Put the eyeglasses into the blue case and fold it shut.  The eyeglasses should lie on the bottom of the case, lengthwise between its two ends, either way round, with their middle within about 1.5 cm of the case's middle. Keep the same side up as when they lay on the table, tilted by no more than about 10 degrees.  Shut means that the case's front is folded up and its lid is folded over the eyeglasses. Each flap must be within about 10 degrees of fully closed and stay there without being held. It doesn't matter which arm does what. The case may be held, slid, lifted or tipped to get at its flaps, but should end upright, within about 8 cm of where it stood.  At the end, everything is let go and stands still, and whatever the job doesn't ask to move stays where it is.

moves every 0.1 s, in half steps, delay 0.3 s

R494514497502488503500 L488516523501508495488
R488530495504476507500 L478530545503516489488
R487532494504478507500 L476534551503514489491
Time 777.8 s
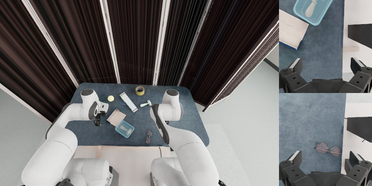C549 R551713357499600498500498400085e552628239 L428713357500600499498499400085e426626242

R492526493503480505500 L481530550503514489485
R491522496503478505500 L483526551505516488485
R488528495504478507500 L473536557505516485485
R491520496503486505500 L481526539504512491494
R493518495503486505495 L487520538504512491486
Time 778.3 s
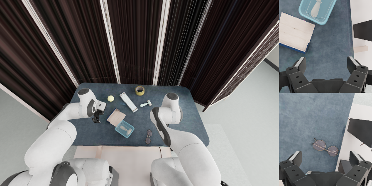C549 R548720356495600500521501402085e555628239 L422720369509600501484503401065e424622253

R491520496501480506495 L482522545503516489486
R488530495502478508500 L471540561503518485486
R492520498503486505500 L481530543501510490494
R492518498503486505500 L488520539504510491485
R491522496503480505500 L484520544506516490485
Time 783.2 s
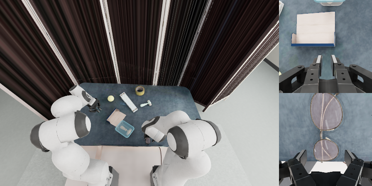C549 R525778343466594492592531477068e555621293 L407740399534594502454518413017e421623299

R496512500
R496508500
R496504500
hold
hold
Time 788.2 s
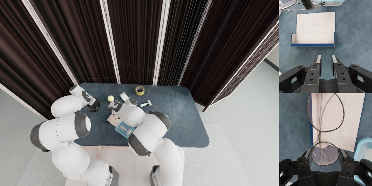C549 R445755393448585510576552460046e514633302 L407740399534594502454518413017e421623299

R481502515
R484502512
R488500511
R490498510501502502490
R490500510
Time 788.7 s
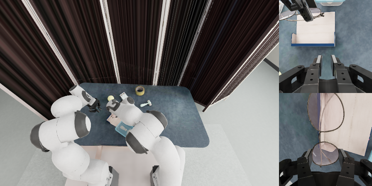C549 R440754397446583511574554460046e512636304 L407740399534594502454518413017e421623299

R488500511
R493500508
R498500504
hold
hold
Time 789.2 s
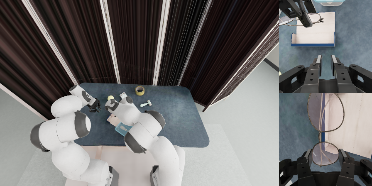C549 R437754399445583512574554460046e509638305 L407740399534594502454518413017e421623299

hold
R489524502
R476550502
R467570507
R471562510
R479536508
R488526507
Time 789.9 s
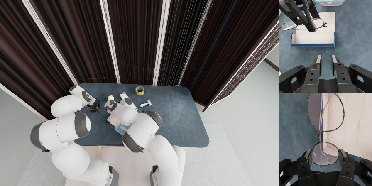C549 R433763398446583512574554459046e506641308 L407740399534594502454518413017e421623299

R490528506
R491530508
R492518507
R494510506
R498510504
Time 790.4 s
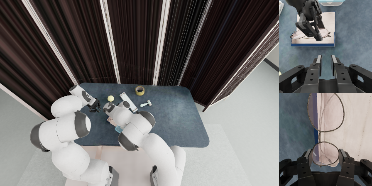C549 R430773399446583512574554459046e500649311 L407740399534594502454518413017e421623299

R498516504
R496514505
R494512506
R496512505
R498510504
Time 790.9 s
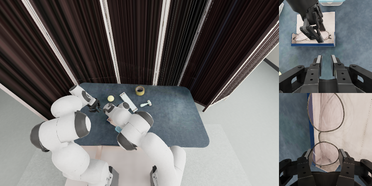C549 R429776400446583512574554459046e498651313 L407740399534594502454518413017e421623299

R498504504
R498498504
hold
hold
hold
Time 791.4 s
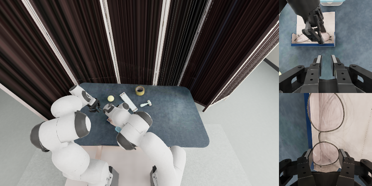C549 R428778400445583512574554459046e497653313 L407740399534594502454518413017e421623299

hold
hold
R501500502500502500514
R500500500500502500511
R500500500500500500511
R500498500500500500505
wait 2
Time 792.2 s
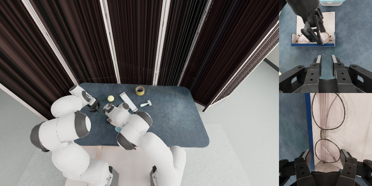C549 R428778400445583513573554459057e497653313 L407740399534594502454518413017e421623299

R516476495
R530452492
R533430490
R522428490
R511444491
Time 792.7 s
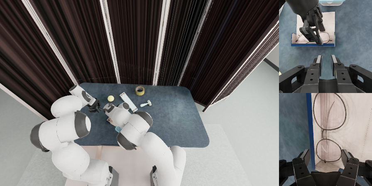C549 R431773401445583513573555459057e499650312 L407740399534594502454518413017e421623300

R523450491 L512518493498500504500
R537448492 L524538486495500507500
R544440493 L532550484494502510500
R555458491498500501506 L532552484494502513500
R566484490499500498506 L530550480494500513500
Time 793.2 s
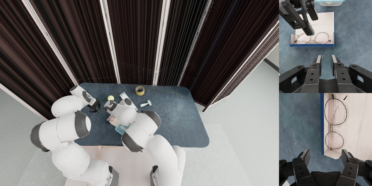C549 R437757399445583513573555459057e508639307 L410743397532595500454515413017e422623300

R575498489 L534554478494500513500
R544494493 L521536485496500509500
R544490493498498501505 L516530491497500506500
R558496492500498500505 L519530489495500507500
R578494492 L527544482494502510500
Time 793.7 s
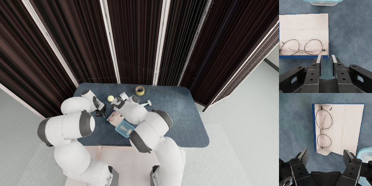C549 R452751398446583513573555459063e519631303 L418757392522597494452505413017e426625304

R549490493 L520530491498502508500
R542494492 L503508498
R553498492 L493494500
R578494492 L499496498
R553490495 L503498498
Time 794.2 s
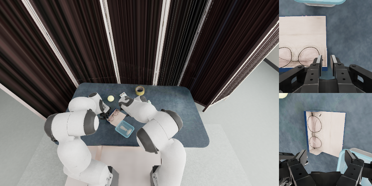C549 R465749397445583513573555459068e527627302 L422764390516598491451500413017e428626307

R543494494498500501509
R551498491499500498509
R576494491500500500506
R552490493
R544494493
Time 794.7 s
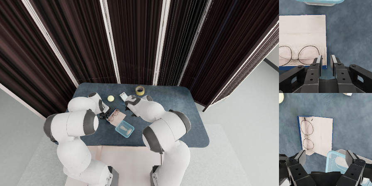C549 R480749396446583513573554459077e534625300 L422763390516598491451500413017e428626307

R551498491
R565494492
R553492492
R534496494500498500507
R527500494499500498507
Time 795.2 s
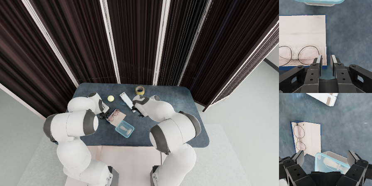C549 R496746395445583513573555459077e542623298 L422763390516598491451500413017e428626307

R528498496498500501505
R525496495
R518498494
R513498495
R514498496
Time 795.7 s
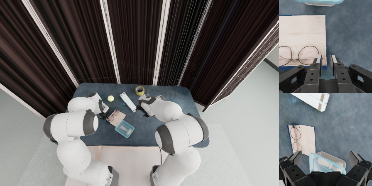C549 R504746395445583513573555459084e547622296 L422763390516598491451500413017e428626307

R517498497
R516498495
R509500495
R502500496
hold
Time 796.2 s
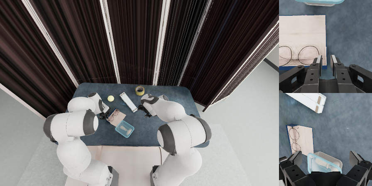C549 R508745394445583513573555459084e549621295 L422763390516598491451500413017e428626307

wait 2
L503524498
L507548496
L506558499
L502546503
L500528504
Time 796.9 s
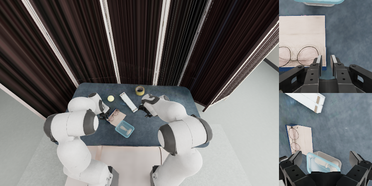C549 R508745394445583513573555459084e550621295 L422767389516598490451499413017e428627309

L500526504
L500524504
L500518504
L499506505500498500483
L500502504500498500483
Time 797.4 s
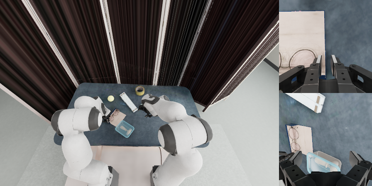C549 R508745394445583513573555459084e550621295 L423776389516598490451499413017e430630315

L500502504500500500485
L501504502500500500495
hold
hold
L503500501504500507500
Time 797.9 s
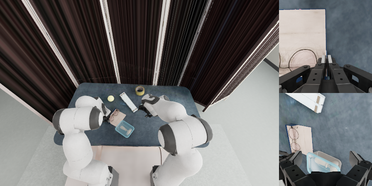C549 R508745394445583513573555459084e550621295 L423776389516598490452500413003e430630316

L504496500508500514497
L507494496514500524497
L508494493516500528497
L507494492517500529497
L507494492517500529497
L505494493514500524497
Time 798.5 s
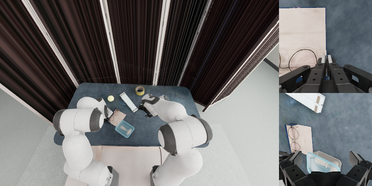C549 R508745394445583513573555459084e550621295 L424776389502600499451500413003e433629313

L503496494512498521497
L499496498506498510497
hold
L490500506495500491497
L484500509489500481497
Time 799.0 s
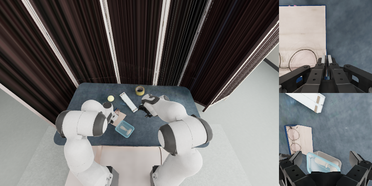C549 R508745394445583513573555459084e550621295 L427775388483598510451500413003e437628310

L474500515485500474497
L470500520487500473497
L467502524488500475497
L468504525489502477497
L470504524488502479497
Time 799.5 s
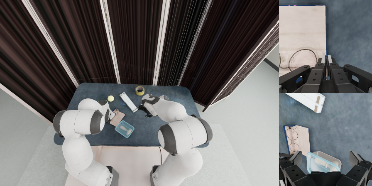C549 R508745394445583513573555459084e550621295 L421775390498600500452499412003e433629313

L474504522489500481497
L486506515493500488497
L492506509498500492497
L499504503500500496514
L499502503501500497514
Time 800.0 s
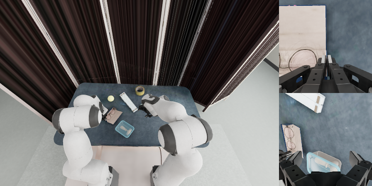C549 R508745394445583513573555459084e550621295 L413776395515598490451499413003e427632319

L499504503500500500513
hold
L506474499
L511450498
L537448504504500507500
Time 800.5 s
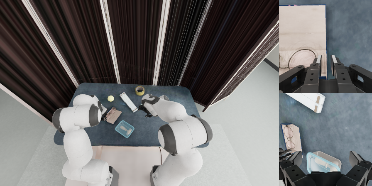C549 R508745394445583513573555459084e550621295 L413777395517598490451500413017e427632319

L555470512505500513500
L544498509504500511500
L540504514506498510500
L538500517507498512500
L550500515507500512500
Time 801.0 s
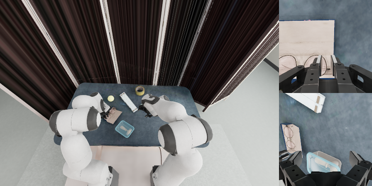C549 R508745394445583513573555459084e550621295 L424769397511599493451500413017e429629314

L556502516506500510500
L535504517506500510500
L538502517504500511500
L530500512503500510500
L518500511504498507500
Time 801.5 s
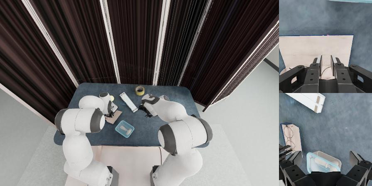C549 R508745394445583513573555459084e550621295 L434769401502600499451500413017e434630314

L512500509503498505500
L518500508503500505500
L517500506
L510500506503500505500
L508500507
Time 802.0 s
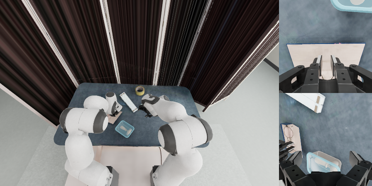C549 R508745394445583513573555459084e550621295 L442769404496600502451500413017e438631315

L511500507503500505500
L511500507
L505500504
hold
hold
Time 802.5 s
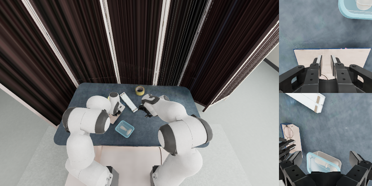C549 R508745394445583513573555459084e550621295 L445769405493600504451500413017e440631315

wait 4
L522506487
L545510474
L548524472
L533532481
L506546494
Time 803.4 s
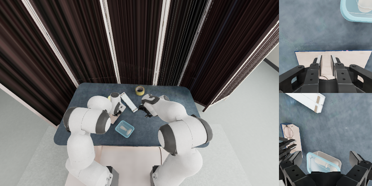C549 R508745394445583513573555459084e550621295 L450770403492600504451499413017e441632316

L502554499
L491534508
L480508517
L475478517
L478466510
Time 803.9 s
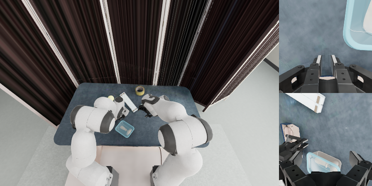C549 R508745394445583513573555459084e550621295 L453781401492600504451499413017e445634319

L480462509
L475464512
L467472515
L465474516
L461478520
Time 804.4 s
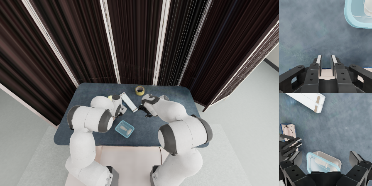C549 R508745394445583513573555459084e550621295 L446774405493600504451500413017e442633319

L456482523
L452492525
L452498525
L453506527
L453510527
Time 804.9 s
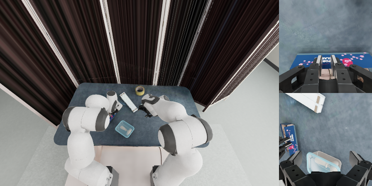C549 R508745394445583513573555459084e550621295 L435769411492600504451500413017e438633319

L466514522
L479516515
L490516510
L489516509
L494510506
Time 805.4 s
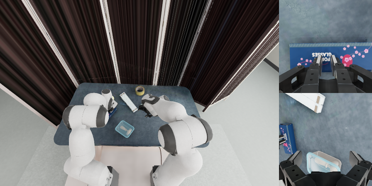C549 R508745394445583513573555459084e550621295 L424771417492600504451499413017e435636324

L503504501
L500478500
L498450501
L494430501500500500520
L488430503498500501520
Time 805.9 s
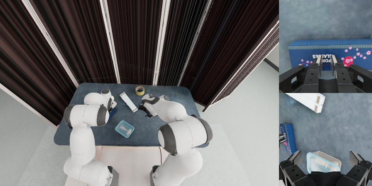C549 R508745394445583513573555459084e550621295 L423772418492600504451500413017e434636324

L486444504498500501533
L487444505500500500524
L486440504500500500531
L485438502498500501522
L492466502498500501513
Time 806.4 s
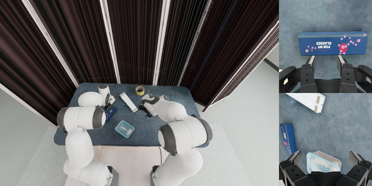C549 R508745394445583513573555459084e550621295 L420756420492600504451500413046e432632318

L498490501
L501506497
hold
hold
hold
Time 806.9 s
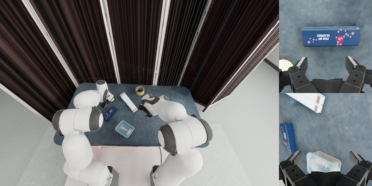C549 R508745394445583513573555459084e550621295 L419749420492600504451499413068e431629314

hold
hold
hold
hold
hold
hold
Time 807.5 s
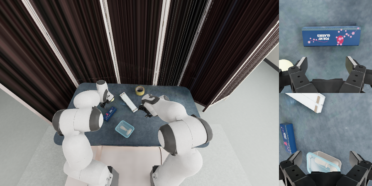C549 R508745394445583513573555459084e550621295 L419749420492600504451499413068e431629314

hold
hold
hold
hold
hold
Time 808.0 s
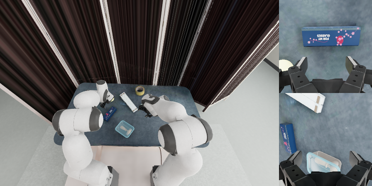C549 R508745394445583513573555459084e550621295 L419748420492600504451500413068e431629314

hold
hold
hold
hold
hold
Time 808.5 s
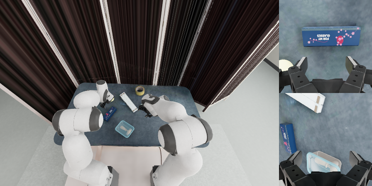C549 R508745394445583513573555459084e550621295 L419748420492600504451500413068e431629314

done
